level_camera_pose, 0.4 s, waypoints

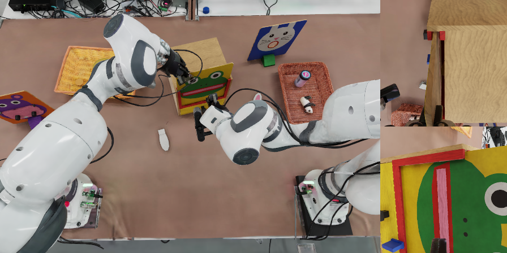R 69 790 411, -21 58 79, -15 -82 56, 0. L -7 712 472, 51 85 14, -26 -1 97, 5. Camera 1034, -1 94 35, 100 1 0
R517698353479558579485418556000 L498678368551585514474499597005

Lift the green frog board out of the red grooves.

L498646368550585514475499597000
